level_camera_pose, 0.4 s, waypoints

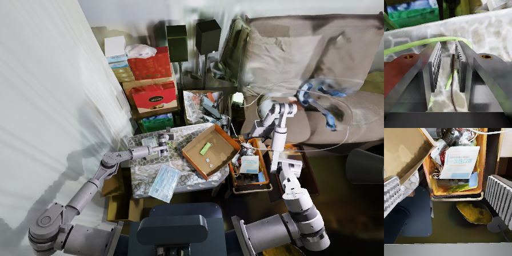R 346 1079 484, -3 100 -3, 100 3 5, 81. L -149 1297 640, 4 85 53, 100 -3 -2, 15. Camera 1331, 0 88 47, 100 0 0
R587770371497600497600503505081 L463824410504585553600497498015

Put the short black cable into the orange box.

R587770371497600498600503505081 L464825410503585553600498497017
